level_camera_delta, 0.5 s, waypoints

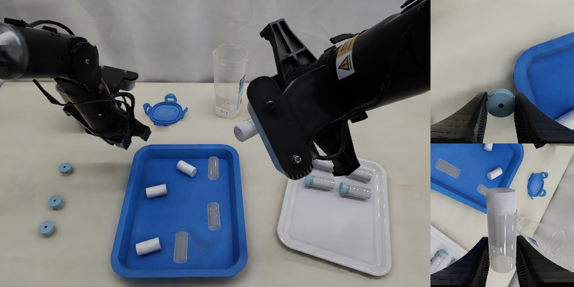R 70 236 266, -35 79 51, -46 -62 64, 22. L -188 419 402, 3 97 24, 94 5 -34, 24. Camera 506, 0 73 68, 100 -1 0

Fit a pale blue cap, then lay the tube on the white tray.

R500500500500500500478 L622389422556516454476
